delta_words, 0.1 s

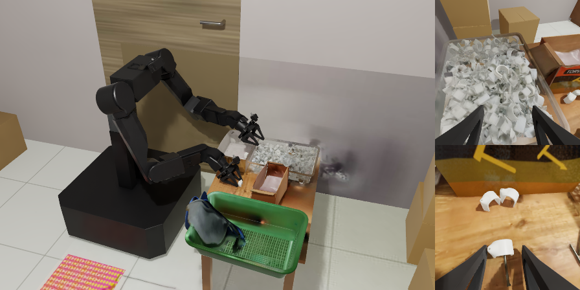R 99 1232 1491, 69 62 -37, -48 0 -88, 42. L 205 1107 1657, 74 47 -47, -53 0 -85, 56. Camera 1249, 0 56 83, 100 0 0

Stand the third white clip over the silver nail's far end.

R left 2 up 23 away 2 tipright 1 open 1 L right 0 tipaway 0 open 1
